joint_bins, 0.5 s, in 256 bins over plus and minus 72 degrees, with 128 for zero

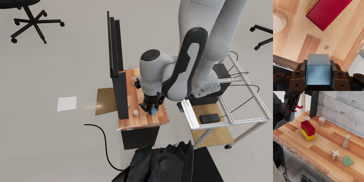R joints -21 0 54 -170 47 167 11, 255 146 75, -9 15 -99, -93 -37 3, 27. Camera 396 537 819, -8 -57 -82, -99 14 1

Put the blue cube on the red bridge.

129 109 118 126 120 106 94 1
